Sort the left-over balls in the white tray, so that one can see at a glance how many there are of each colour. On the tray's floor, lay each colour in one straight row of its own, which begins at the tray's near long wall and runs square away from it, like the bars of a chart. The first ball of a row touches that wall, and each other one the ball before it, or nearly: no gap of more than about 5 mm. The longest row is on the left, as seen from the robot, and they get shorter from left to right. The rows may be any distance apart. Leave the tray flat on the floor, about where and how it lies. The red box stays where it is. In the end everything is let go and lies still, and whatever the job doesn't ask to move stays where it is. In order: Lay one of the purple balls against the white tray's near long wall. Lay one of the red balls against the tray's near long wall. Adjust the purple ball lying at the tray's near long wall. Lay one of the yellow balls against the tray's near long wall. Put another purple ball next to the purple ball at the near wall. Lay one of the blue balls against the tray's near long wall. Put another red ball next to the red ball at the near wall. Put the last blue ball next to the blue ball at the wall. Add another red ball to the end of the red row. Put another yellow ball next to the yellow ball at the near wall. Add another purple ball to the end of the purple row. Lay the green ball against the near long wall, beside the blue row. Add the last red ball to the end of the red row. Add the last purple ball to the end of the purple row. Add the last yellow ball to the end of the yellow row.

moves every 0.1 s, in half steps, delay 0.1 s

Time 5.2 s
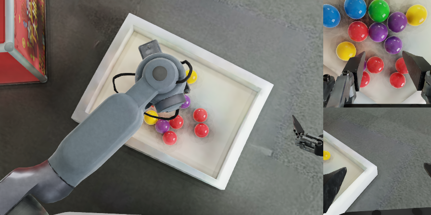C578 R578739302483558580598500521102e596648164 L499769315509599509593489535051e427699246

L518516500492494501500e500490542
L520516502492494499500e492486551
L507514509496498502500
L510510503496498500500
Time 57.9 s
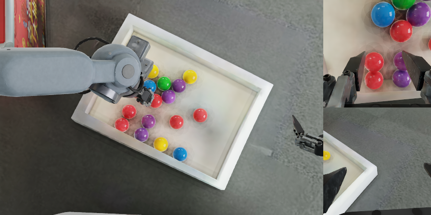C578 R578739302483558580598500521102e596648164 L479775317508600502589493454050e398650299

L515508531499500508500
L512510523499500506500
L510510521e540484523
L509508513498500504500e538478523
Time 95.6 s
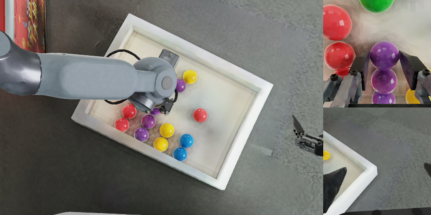C578 R578739302483558580598500521102e596648164 L489788311500600500589500454044e417658302

L498502498
hold
L498502498
hold
L498486498
L498468498
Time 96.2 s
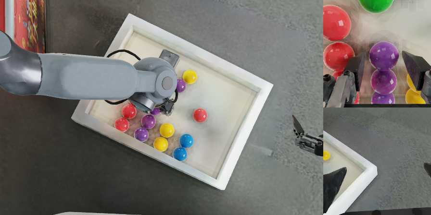C578 R578739302483558580598500521102e596648164 L489788311500600500589500454050e417657302

L500450504502504498500
L504438506504508498500
L510448521506520496500
L519462537507530493500
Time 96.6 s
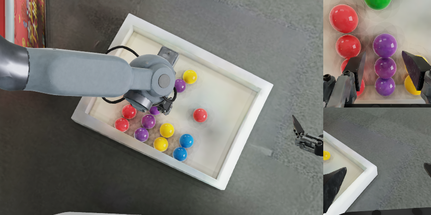C578 R578739302483558580598500521102e596648164 L489779312501600501586500450050e414652304

L512480549508528495500e516456525
L510494545506522496500e524460524
L506498544506518498500
L501500534504512500500
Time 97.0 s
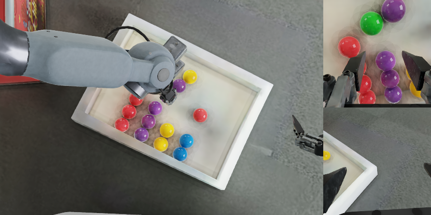C578 R578739302483558580598500521102e596648164 L493776318506600504577498436050e416646308

L502504526504510500500
L504508522504510500500e527478514
L501510516502510500500e529474516
L500506520504510500500
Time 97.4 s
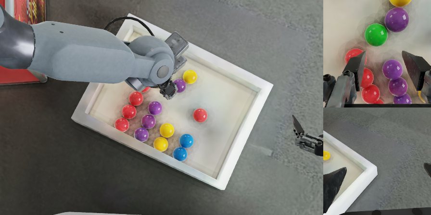C578 R578739302483558580598500521102e596648164 L494777323508599506570499429050e419643310

L498508520504508500500
L501508516502508500500
L501506514502508500500e519486508
L499502510e515486507
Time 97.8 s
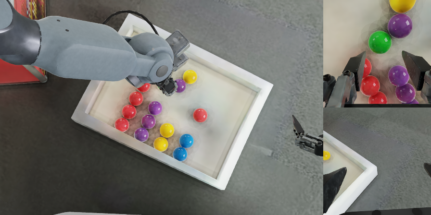C578 R578739302483558580598500521102e596648164 L494779326509599507565499424050e422641311

L497500508
L498500504
hold
hold
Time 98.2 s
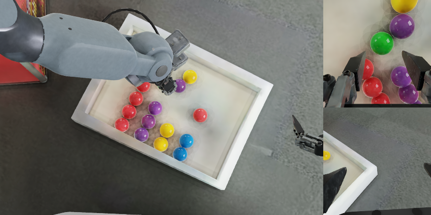C578 R578739302483558580598500521102e596648164 L494779327509599508564500424050e424640311

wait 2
L502520506
L507542507
L502552504
L500550502
L498530502500498500483
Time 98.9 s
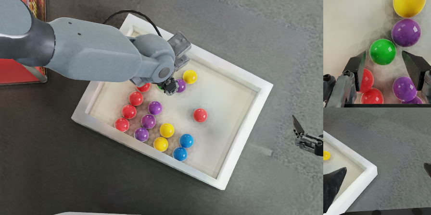C578 R578739302483558580598500521102e596648164 L496786328510599508564500423050e427644310

L498512500500498500483
L498502500500500500488
hold
hold
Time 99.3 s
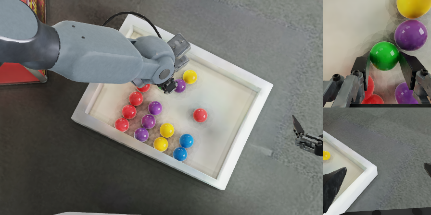C578 R578739302483558580598500521102e596648164 L496789328510599508565500424037e428646310

hold
L498480498500500500506
L498460498
L502436500500498500500
L506424499500496500500
L518442474500492498500
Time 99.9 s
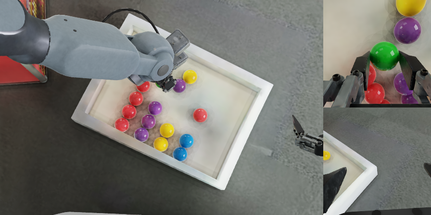C578 R578739302483558580598500521102e596648164 L494780328509599508566500425037e425642311

L530466449500488498500
L536484425498488498500
L538490423498492498500
L538494423498492498500
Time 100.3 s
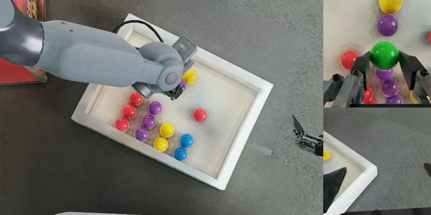C578 R578739302483558580598500521102e596648164 L499774320508599510572501431037e423640311

L538496425498492498500
L536496423498492498500e500550480
L536498425500492498500e498560474
L537500421498490498500
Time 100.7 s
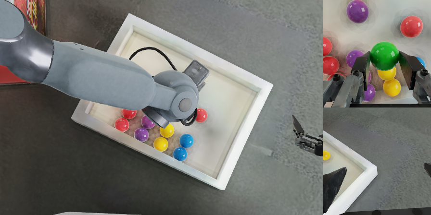C578 R578739302483558580598500521102e596648164 L505773306507599511577501436037e425647309

L538500423498490498500
L536500427498490498500e509558469
L532506425498490498500e507568461
L535508421496490498500
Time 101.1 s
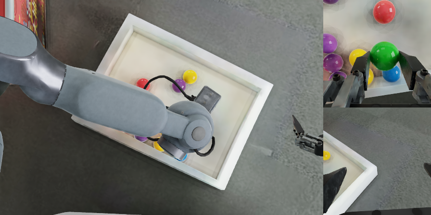C578 R578739302483558580598500521102e596648164 L511773293507599512581501442037e428658304

L536506425498492498500
L534510431500488498500e518562454
L528518433498486500500e514568447
L520514450496490498500
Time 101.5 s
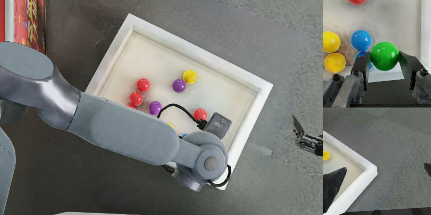C578 R578739302483558580598500521102e596648164 L517776279506599512586501449037e431668297

L510524481498494498500
L500534498500494500500
L498538496500494500500e495532468
L500530496e491532467
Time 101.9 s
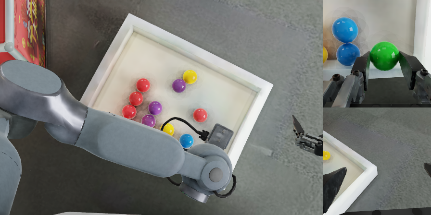C578 R578739302483558580598500521102e596648164 L519781276507599512588500453037e433674292

L497524492
L498518496
L498516496
L498516494e496520476
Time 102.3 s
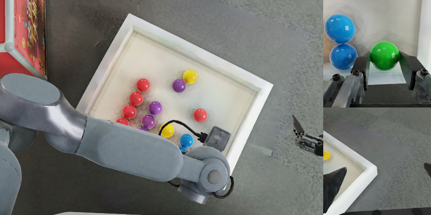C578 R578739302483558580598500521102e596648164 L518785275507599512589499454037e431679287

L498516494e494522472
L497514492
L500510498
L500504500
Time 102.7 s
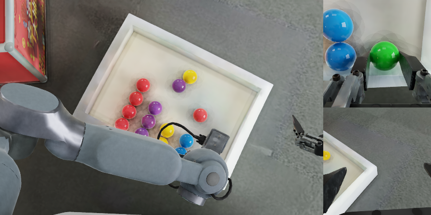C578 R578739302483558580598500521102e596648164 L518788274506599512589500454037e430681284

Le499508490
Le499508490
hold
hold
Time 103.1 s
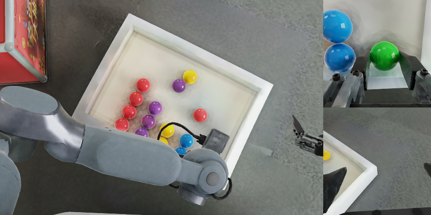C578 R578739302483558580598500521102e596648164 L518789274507599512589499454037e430682283

hold
L500502498500498502514
L500502498500498502513
L502500498500500500510
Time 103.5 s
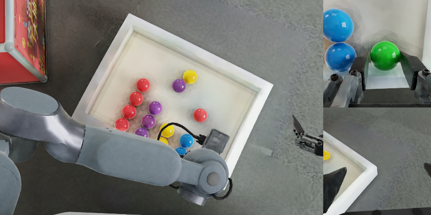C578 R578739302483558580598500521102e596648164 L518789274506599512589500454044e430682283

hold
hold
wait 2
L502482500
L500466498
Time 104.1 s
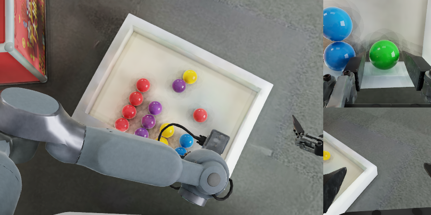C578 R578739302483558580598500521102e596648164 L518789274506599512589500454050e431682283

L500448496498498498500
L499440494498496496500e474498498
L504450524495494492500e466492503
L506464544491494491500
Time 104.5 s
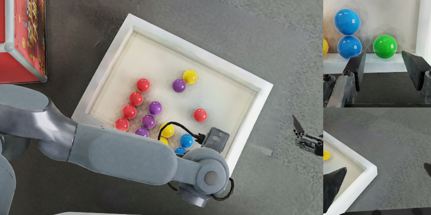C578 R578739302483558580598500521102e596648164 L517779273507599510590499456050e426681284

L500478574493492493500
L501484580496494494500
L498492574496494496500
L498498570496494496500
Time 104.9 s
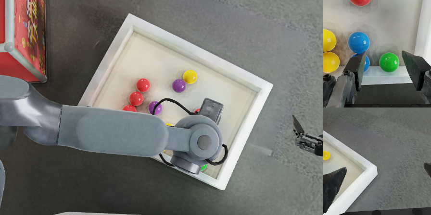C578 R578739302483558580598500521102e596648164 L518775285512599505591491459050e421677287

L498502566496494496500e488494503
L495502561496494496500e490496503
L498504546496494496500
L496502526
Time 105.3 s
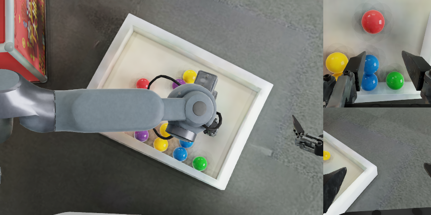C578 R578739302483558580598500521102e596648164 L518775297515599502592487463050e420675289

L498504522
L500508520498498498500
L500508524
L500506520498498498500e501486514
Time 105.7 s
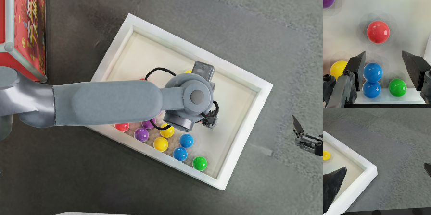C578 R578739302483558580598500521102e596648164 L517776301516599501592486464050e420674290

L499504516e501484516
L498504518500498498500
L499506514
L497506514498498500500
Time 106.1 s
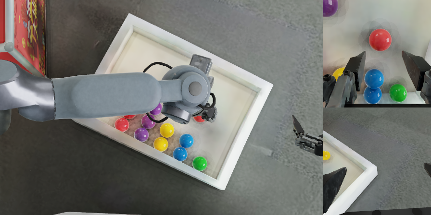C578 R578739302483558580598500521102e596648164 L518777304518598500592483466050e420672292

L499504510
L502500506e503490510
Le501490508
hold
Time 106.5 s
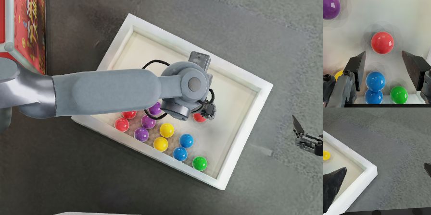C578 R578739302483558580598500521102e596648164 L517778306518598499593483467050e420672292

hold
hold
L506526501
L510552501
L504560496
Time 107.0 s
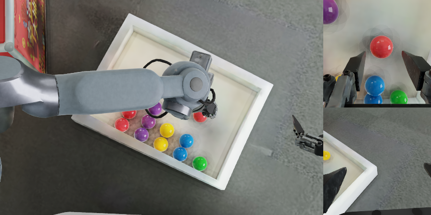C578 R578739302483558580598500521102e596648164 L519780307518598500593483466050e422672293

L499554494
L500532496498500500483
L496512496498500500483
L496504498500500500488
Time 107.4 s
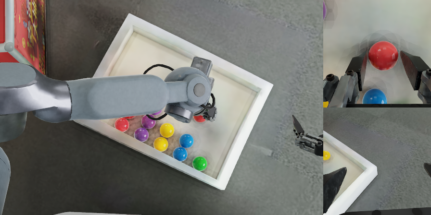C578 R578739302483558580598500521102e596648164 L520788306518598499593483467042e426674291

L498502498500500500495
L498502498500500502495
L498502498500500502495
L498482496500500500505
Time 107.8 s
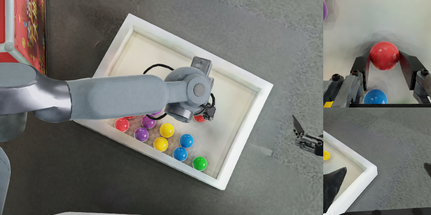C578 R578739302483558580598500521102e596648164 L519788306518598499593483466038e425674291

L498460496
L502436502
L506422503
L488440521500504498500
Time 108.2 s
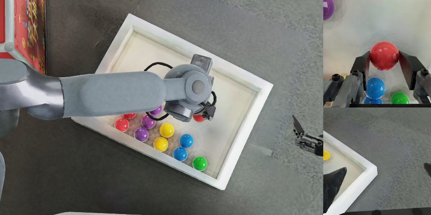C578 R578739302483558580598500521102e596648164 L518780306517599499593484467038e422672292

L469464539500508498500
L448484555
L448488555500504500500e468458523
L450492550e472454526
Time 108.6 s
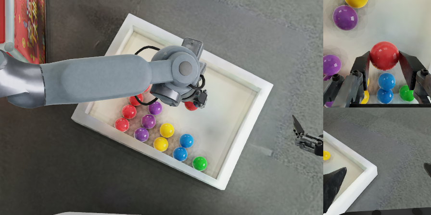C578 R578739302483558580598500521102e596648164 L513774312518598498592483464038e417667295

L442496555502504502500
L442502553
L444502551500504502500
L446504551e488456523
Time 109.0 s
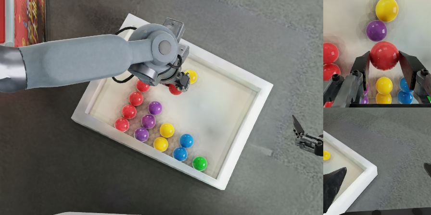C578 R578739302483558580598500521102e596648164 L502773323518598497590482461038e411659299

L444508553500504500500e490450527
L439510559
L438518553500504504500
L448522545500506502500
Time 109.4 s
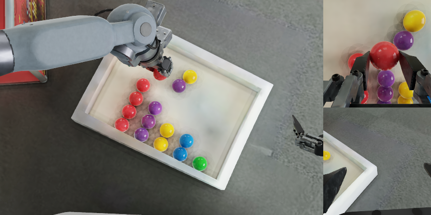C578 R578739302483558580598500521102e596648164 L492774333519598496589482458038e409652303

L466516529e512468519
L483526511e524474522
L492534505
L490538497500504502500
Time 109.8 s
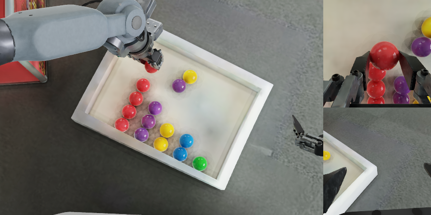C578 R578739302483558580598500521102e596648164 L487779338519598496588482456038e411648305

L492532495
L496526494e525492512
L498522494e527486514
L490518501
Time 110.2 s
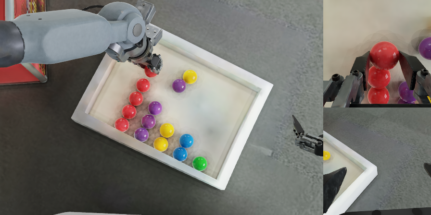C578 R578739302483558580598500521102e596648164 L487785336519598496587481455038e414649306

L490516501
L496516496
L499512494e519492508
L500510496e521488510
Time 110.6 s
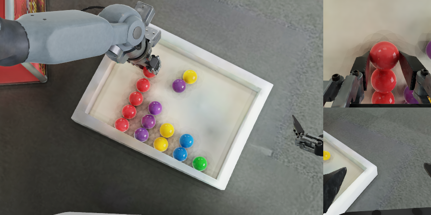C578 R578739302483558580598500521102e596648164 L486787336518598496587482455038e417649306

L494508502
L494506502
L498504498
L500502496
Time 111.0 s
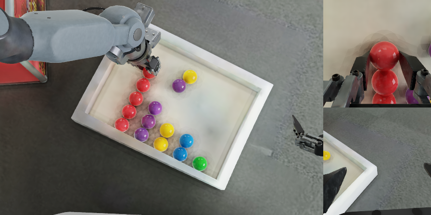C578 R578739302483558580598500521102e596648164 L486788337518598496587482455038e419648308

L500502496
L500502496
L500502496
L500502496
L500502496
L500502496
L500502496
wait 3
L500502498500500500514
L500502498500500500513
L500500500500500500509
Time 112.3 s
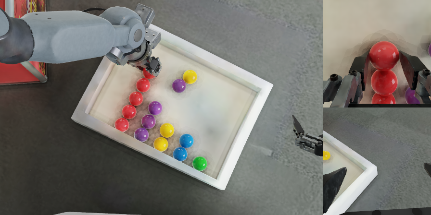C578 R578739302483558580598500521102e596648164 L486789336518598496587482455044e419648308

L499498506
L499498506
L499498506
L499496506
L497478506
L493462507
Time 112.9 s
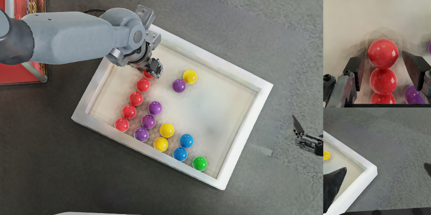C578 R578739302483558580598500521102e596648164 L486789335518598496587482455050e418647308

L493442511500498502500
L493430511
L524440498502494502500
L549458484502490506500e523472514
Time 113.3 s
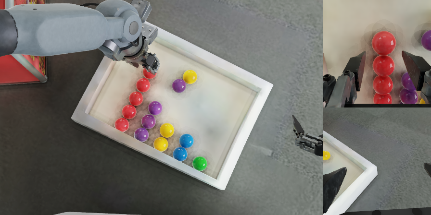C578 R578739302483558580598500521102e596648164 L483779336516599496589484457050e415642309

L571478466500494504500e543492514
L562490475502496504500
L546498480502494504500
L543498482
